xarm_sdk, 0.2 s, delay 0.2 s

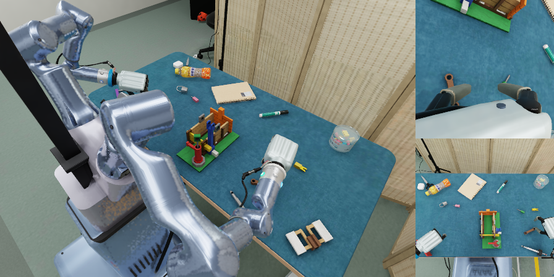R 376 -321 164, 29 49 -82, 89 19 42, 37, tips -6 67 134, -4 126 141, -12 86 85, -30 85 81, -49 91 78. L 292 255 133, 33 -7 -94, 55 -80 25, 33, tips -8 67 135, -6 123 142, 5 86 86, 23 87 81, 41 93 79. Camera -130 -521 780, 49 47 -73, 68 -73 0
right.set_servo_cartesian([376.0, -321.1, 164.0, 153.0, -22.5, 112.8])
right.set_gripper_position(314)
right.move_thumb(-5.7, 67.2, 134.2)
right.move_index(-4.3, 126.1, 141.4)
right.move_middle(-12.1, 86.0, 85.1)
right.move_ring(-30.1, 85.5, 80.6)
right.move_little(-49.2, 91.0, 77.9)
left.set_servo_cartesian([292.0, 254.8, 133.0, 165.2, -13.1, 37.8])
left.set_gripper_position(282)
left.move_thumb(-8.2, 66.9, 134.9)
left.move_index(-6.2, 123.3, 142.2)
left.move_middle(4.7, 86.0, 85.6)
left.move_ring(22.6, 87.0, 81.0)
left.move_little(41.2, 93.4, 78.5)

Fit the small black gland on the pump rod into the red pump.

right.set_servo_cartesian([376.0, -320.9, 164.0, 153.1, -22.5, 112.8])
right.set_gripper_position(335)
right.move_thumb(-5.7, 67.7, 134.1)
right.move_index(-4.3, 125.7, 141.3)
right.move_middle(-12.1, 85.9, 85.2)
left.set_servo_cartesian([283.3, 302.9, 125.4, 167.2, -7.6, 46.5])
left.set_gripper_position(343)
left.move_thumb(-8.2, 66.2, 135.0)
left.move_index(-6.2, 124.0, 142.4)
left.move_ring(22.6, 87.0, 81.1)
